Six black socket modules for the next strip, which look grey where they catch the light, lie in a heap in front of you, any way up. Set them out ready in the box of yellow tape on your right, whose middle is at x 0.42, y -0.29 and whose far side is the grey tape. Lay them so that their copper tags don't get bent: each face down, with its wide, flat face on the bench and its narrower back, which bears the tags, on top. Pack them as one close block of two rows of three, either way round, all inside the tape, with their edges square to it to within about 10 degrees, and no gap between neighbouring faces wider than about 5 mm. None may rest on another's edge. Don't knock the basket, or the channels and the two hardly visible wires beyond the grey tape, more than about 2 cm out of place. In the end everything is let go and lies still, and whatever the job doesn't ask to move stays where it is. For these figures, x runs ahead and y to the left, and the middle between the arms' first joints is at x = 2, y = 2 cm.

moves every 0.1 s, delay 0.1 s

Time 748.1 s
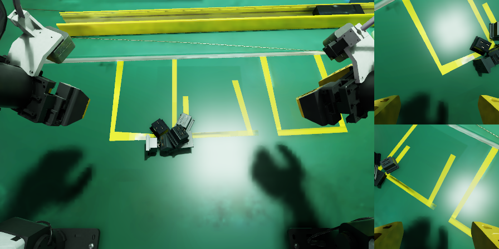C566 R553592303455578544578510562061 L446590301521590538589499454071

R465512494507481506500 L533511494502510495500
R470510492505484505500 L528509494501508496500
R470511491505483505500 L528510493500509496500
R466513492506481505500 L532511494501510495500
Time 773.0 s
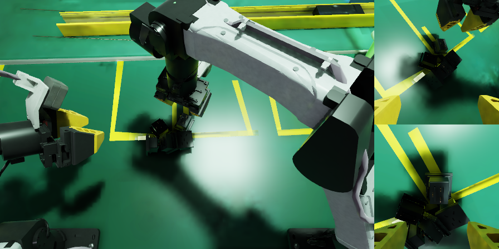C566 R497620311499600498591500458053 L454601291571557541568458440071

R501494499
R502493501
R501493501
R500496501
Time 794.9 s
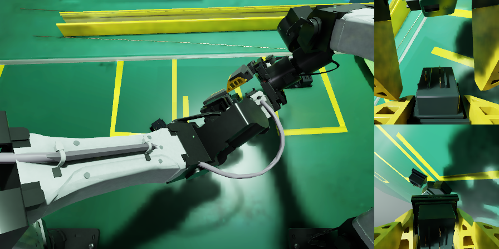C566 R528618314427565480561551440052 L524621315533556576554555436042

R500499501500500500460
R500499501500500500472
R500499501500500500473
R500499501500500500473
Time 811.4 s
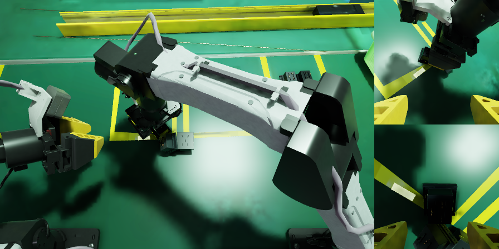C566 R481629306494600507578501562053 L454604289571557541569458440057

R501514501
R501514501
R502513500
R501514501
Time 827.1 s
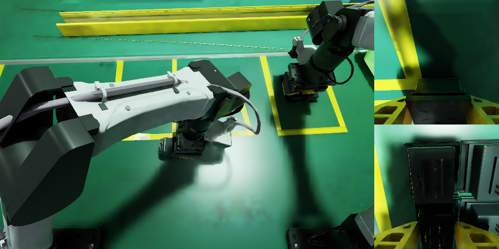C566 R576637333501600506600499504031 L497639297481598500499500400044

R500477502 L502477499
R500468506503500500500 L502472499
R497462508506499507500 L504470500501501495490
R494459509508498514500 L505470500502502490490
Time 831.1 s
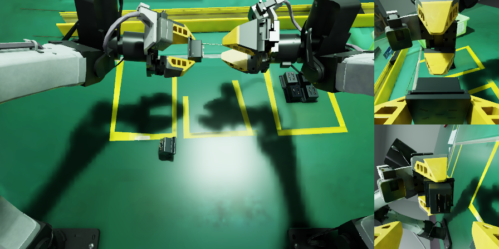C566 R517591331401507507509596528062 L503594332599515503498530405044

R490510494495498500500 L499507491493503498490
R490510495497499500500 L499508492493503498490
R490509497 L499508492493503498490
R493510497 L499509491493503499490
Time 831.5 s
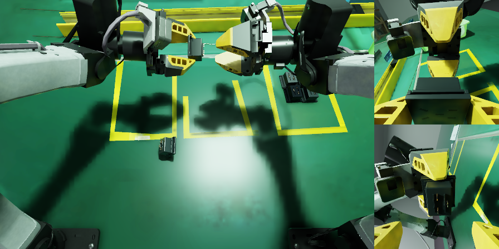C566 R513592330400506505507596526062 L503593332599512502498530405044

R497510498497500500500 L498509491493503500490
R499508498 L499508491494503500490
R499509497 L499508491494502500490
R499509497 L499507493495502500490
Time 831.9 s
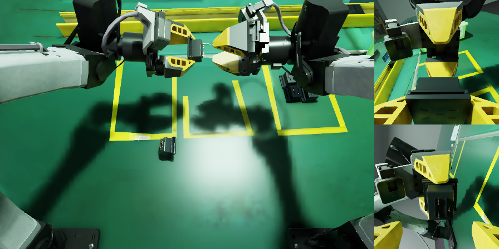C566 R512592330400506505507597525062 L503595331599511500497527404044

R499510497 L500503495497501500490
R499508497 L500500497
R499504498 L500500498
R499501499
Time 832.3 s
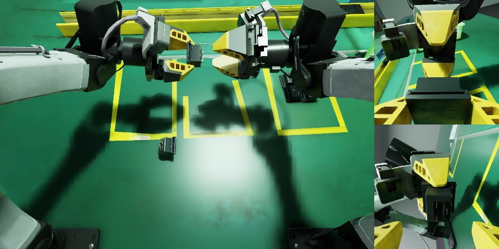C566 R512594329400507505507597523062 L502596330599511499496523403044

hold
hold
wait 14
R494500500500500499500
R489501500499500498500
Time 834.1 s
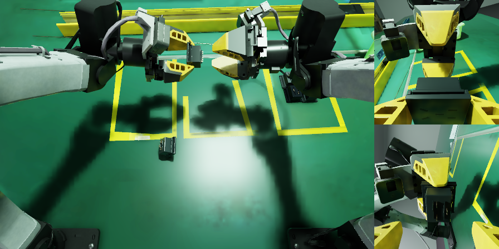C566 R512594329400506504507597523062 L502596330599511499496524403044

R490501500
R491498503
R491496506503502499500
R491495506
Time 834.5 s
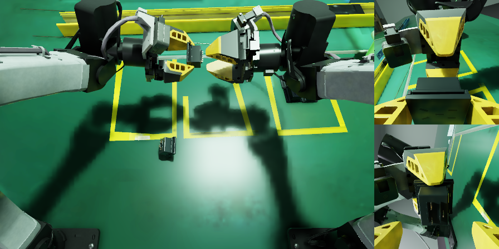C566 R509596328400508504509597521062 L502596330599511499496524403044

R491494506
R492493507
R493492507
R493490507503501501500
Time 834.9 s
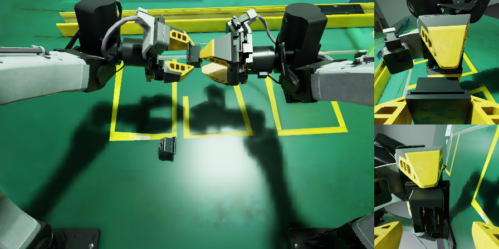C566 R506598327401510504511597520062 L502596330599511499496524403044

R492489508503501501500
R494488508503501501500
R496488507503500501500
R498488507503500501500
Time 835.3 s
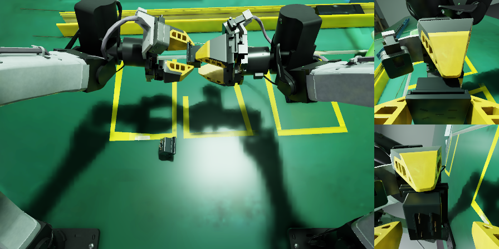C566 R504598328401510504511597520062 L502596330599511499496524403044

R498488507503500501500
R499489507
R499489507
R499492505
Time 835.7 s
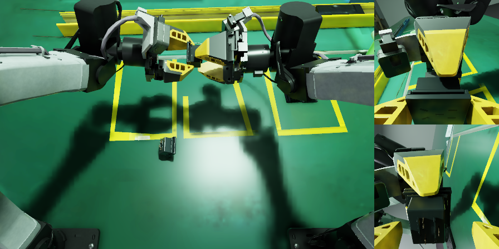C566 R504597329401510504510597522062 L502596330599511499496524403044

R500496502
R500498501
hold
hold
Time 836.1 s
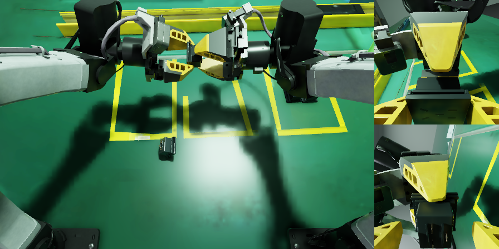C566 R504595329401509505510597523062 L502596330599511499497524403044

hold
hold
hold
R501500500500501500460
R500500500500500500460
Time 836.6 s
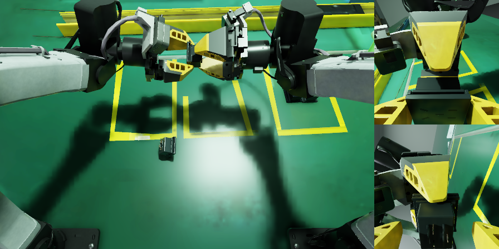C566 R504595329401509505510597523052 L502596330599511499497524403044

R501500500500500500460
R501499500500500500473
R500499500500500500474
R500499500500500500474
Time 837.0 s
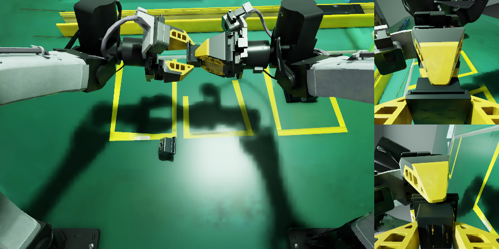C566 R504595329401509505510597523028 L502596330599511499497524403044

L500500501500500500516
L500500500500500500516
L500500500500500500514
hold
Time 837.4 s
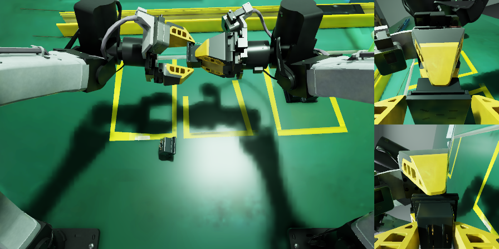C566 R504595329401509505510597522028 L502596330599511499497524403059

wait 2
R507499499 L494499501
R513498499 L488499501
R514498498500500497490 L479498501
R516497497501500496490 L473498500
R514489497506499496490 L475499498494499501500
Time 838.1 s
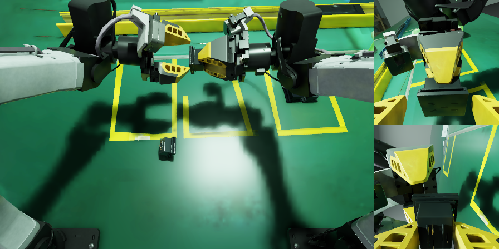C566 R506599329401514505514598515028 L499595330599512501498524403059

R513481498510499497490 L479499495489498502500
R514481498511499497490 L483500493486496503487
R514484498510499496490 L483501493485494503487
R515487499509500496490 L483503494483493503493
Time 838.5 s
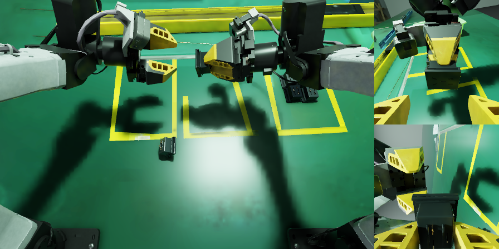C566 R509599328402521504521597512028 L493595329599515503501514401050

R515487500510500496490 L482506495481492503500
R517488500509500495490 L482508494480491504500
R517488500509500494490 L483509493480490504500
R518488500510500494490 L484508492481490504500
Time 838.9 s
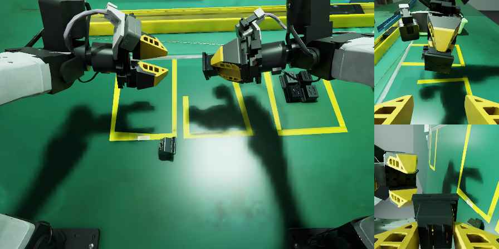C566 R513600327404528503528595510028 L488596325598520507508497400046

R518488501511500494490 L484508492480490504500
R520490500510500494490 L483510491480490504500
R521491500510500493490 L483510491480490504500
R522492499509500492490 L484511491480490504500
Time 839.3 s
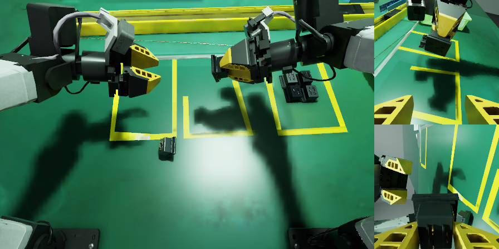C566 R519601326407536503536593510028 L484597321596526512518479404046

R523492500509499491490 L485511490481490504500
R526494499509499490490 L485512489481490504500
R529496500510499489490 L485512489480490504500
R534500498509500487490 L485512489480490503500
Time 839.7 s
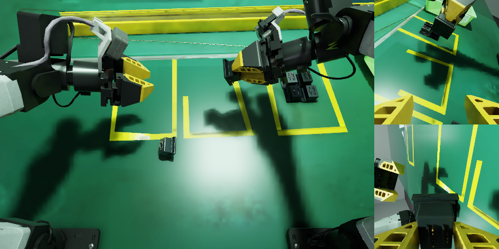C566 R526602324412547502547588508028 L480600316593533515527463411046

R537501497508500485490 L485512489480490503500
R541503496507500483490 L486512488480490503500
R543504496507499482490 L487512489481490504500
R533501498508499486490 L490510493485492503500
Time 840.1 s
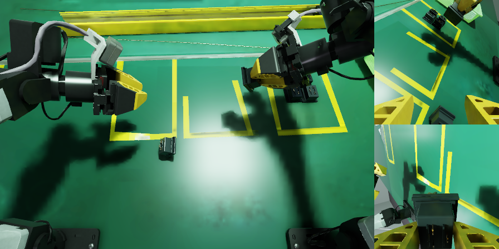C566 R538605322421561502561579506028 L476602311590539516537449422046

R534503498507499485490 L490510493485492502500
R537504495505499483490 L490512491483492502500
R532502496504499486490 L491511492485493502500
R535504496504499485490 L491510491485493502500
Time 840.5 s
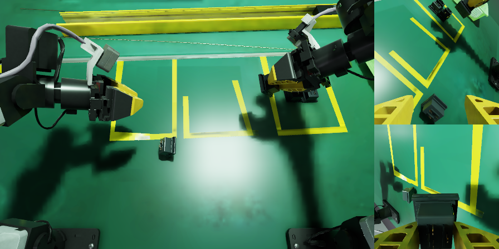C566 R550609320433574501574567507028 L473605308588545517544440434046

R538506495503500484490 L490511490484492503500
R533505495503500486490 L492510491486493502500
R535506495503500484490 L492510492486493502500
R538508492502500483490 L491512489483492503500
